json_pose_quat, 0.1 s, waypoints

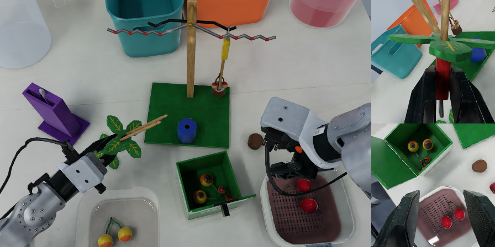R 252 -193 196, 18 37 -91, 84 -54 -5, 45. L 330 73 142, 70 -70 -15, -65 -53 -55, 12. Camera 80 -32 682, 45 -4 -89, -9 -100 0
{"right": {"position": [0.252, -0.193, 0.196], "rotation": [0.121, -0.860, -0.465, -0.173], "gripper": 0.045}, "left": {"position": [0.330, 0.073, 0.142], "rotation": [0.064, 0.585, -0.480, 0.650], "gripper": 0.012}}

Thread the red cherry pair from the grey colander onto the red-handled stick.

{"right": {"position": [0.228, -0.242, 0.158], "rotation": [0.025, -0.887, -0.449, -0.102]}, "left": {"position": [0.333, 0.074, 0.141], "rotation": [0.121, 0.558, -0.510, 0.644], "gripper": 0.000}}
